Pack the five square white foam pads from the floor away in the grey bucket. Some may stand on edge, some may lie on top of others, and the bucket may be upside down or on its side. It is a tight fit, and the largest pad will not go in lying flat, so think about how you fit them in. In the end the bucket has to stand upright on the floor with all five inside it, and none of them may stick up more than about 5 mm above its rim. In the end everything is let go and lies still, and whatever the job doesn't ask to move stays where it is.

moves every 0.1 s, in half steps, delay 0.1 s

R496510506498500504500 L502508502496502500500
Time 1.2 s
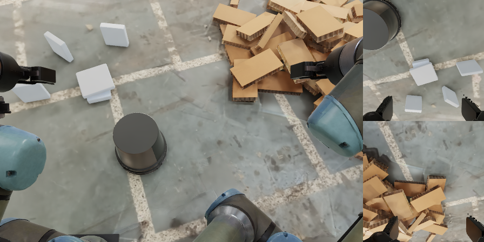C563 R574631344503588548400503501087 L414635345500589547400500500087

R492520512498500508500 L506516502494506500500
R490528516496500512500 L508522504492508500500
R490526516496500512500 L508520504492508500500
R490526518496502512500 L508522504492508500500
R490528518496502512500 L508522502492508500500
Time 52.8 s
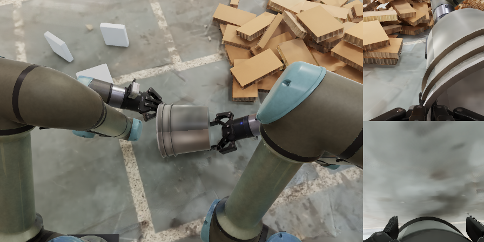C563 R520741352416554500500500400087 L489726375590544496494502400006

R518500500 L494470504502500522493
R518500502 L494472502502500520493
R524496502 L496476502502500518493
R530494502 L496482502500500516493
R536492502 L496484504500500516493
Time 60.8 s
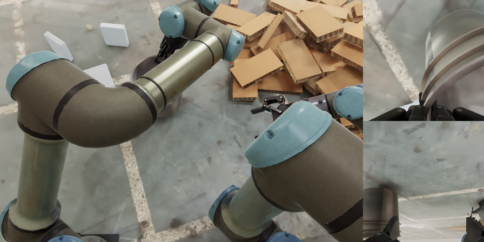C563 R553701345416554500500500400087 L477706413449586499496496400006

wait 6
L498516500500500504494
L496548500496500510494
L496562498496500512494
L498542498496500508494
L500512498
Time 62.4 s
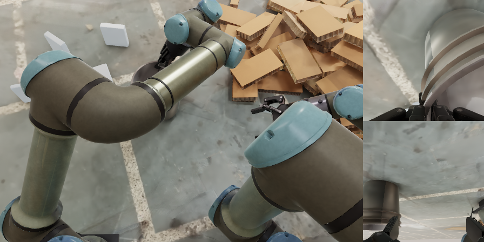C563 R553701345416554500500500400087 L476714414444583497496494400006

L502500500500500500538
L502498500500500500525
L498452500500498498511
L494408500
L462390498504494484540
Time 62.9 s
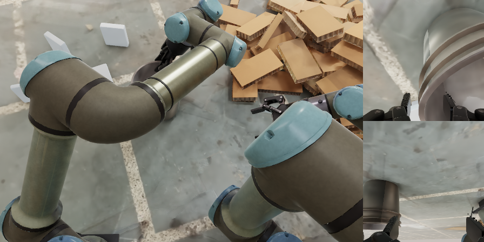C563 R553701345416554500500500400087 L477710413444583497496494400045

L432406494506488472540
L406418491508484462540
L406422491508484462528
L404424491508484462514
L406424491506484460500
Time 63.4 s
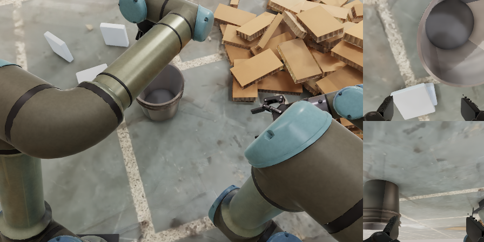C563 R553701345416554500500500400087 L458687412469595497507499400087

L440452494504490474500
L474480496502496490500
hold
hold
hold
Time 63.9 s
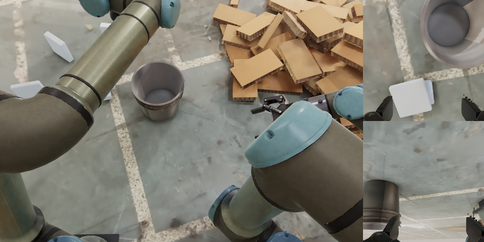C563 R553701345416554500500500400087 L450681411480598497511500401087

hold
L478508506
L420532518498498494500
L338566531496496488500
L262600527496494484500
L212618510498492482500
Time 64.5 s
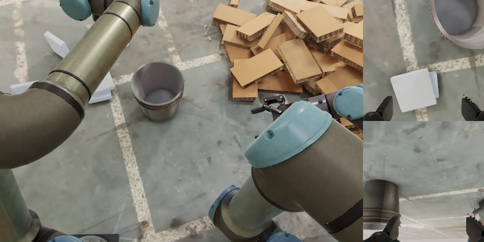C563 R553701345416554500500500400087 L425691415486599495513497401087

L306578499500494488500
L298580479502494488500
L276586457504496488500
L302576457504496488500
L340564449504496490500
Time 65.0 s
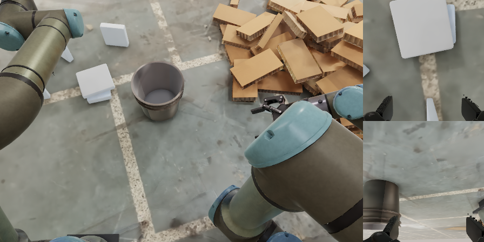C563 R553701345416554500500500400087 L372711409496600497517498402087

L356558445506496492500
L356556443506496494500
L440526474
L486508494
L500504498
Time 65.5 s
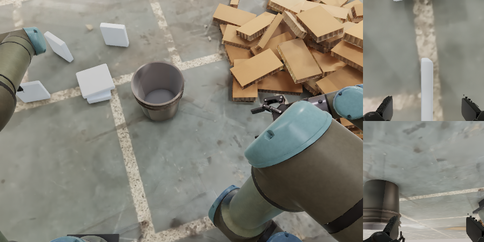C563 R553701345416554500500500400087 L352719401500600501519500402087

L500504498
hold
hold
hold
hold
L500508500500500500460
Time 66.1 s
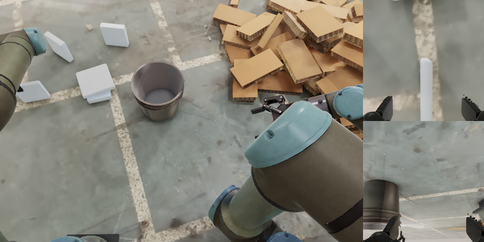C563 R553701345416554500500500400087 L352719401500600500519500402087

L500518500500500500460
L502524500498500500460
L502524500498500500460
L502522500500498500460
L500522502502498500460
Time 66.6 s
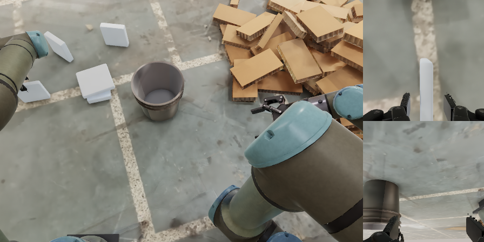C563 R553701345416554500500500400087 L352723401500600500519500402039

L502516500500500500468
L500506500500500500484
L500500498498500500488
L500500500500500500488
L514462498500502500488
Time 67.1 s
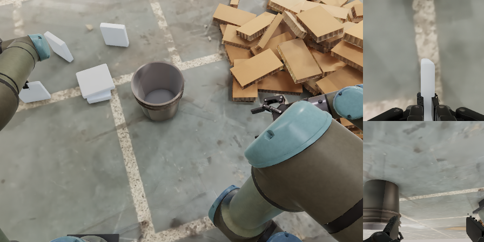C563 R553701345416554500500500400087 L352725401500600500520500402012

L528424498
L562406496500506500490
L582418498500508500490
L598430495500510500490
L596432493500508500490
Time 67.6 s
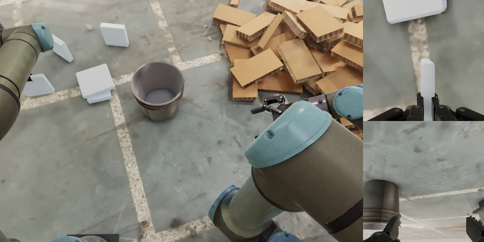C563 R553701345416554500500500400087 L366709401500600500515500401012

L598430493500508500490
L598432491500510500490
L598432491500510500490
L596432491500510500490
L596432493500508500490
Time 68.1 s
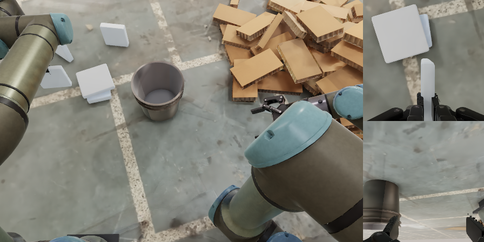C563 R553701345416554500500500400087 L388695399500600499507499400012

L596430495502510500490
L598430495502510500490
L598430493500510500490
L562454496
L526478498
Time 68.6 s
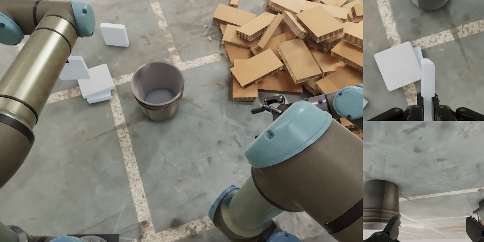C563 R553701345416554500500500400087 L409681397500600499500499400012

L500496500
L500496500
L500496500
L500496500
L500496500
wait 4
L530500502
L612502501
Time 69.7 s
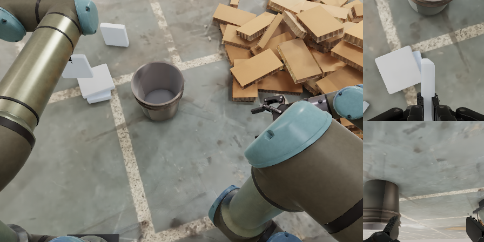C563 R553701345416554500500500400087 L410680397500600500500500400012

L716504493498500500490
L788508468496500500490
L802508440494500502490
L762506424
L676504437
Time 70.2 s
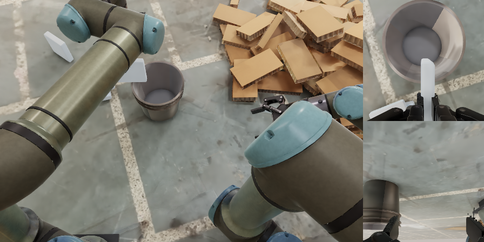C563 R553701345416554500500500400087 L468681389500600497500497400012

L576504468
L518504490
hold
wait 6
L502526504
L508590508498500500490
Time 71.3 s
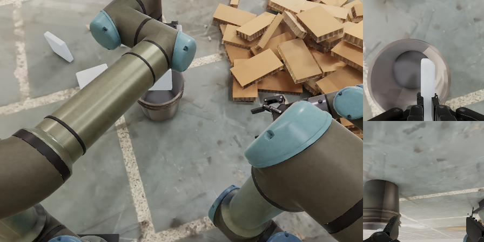C563 R553701345416554500500500400087 L478682385500600497500497400012

L508668508496500500490
L504712498494500502490
L494700486
L492642482
L494568490
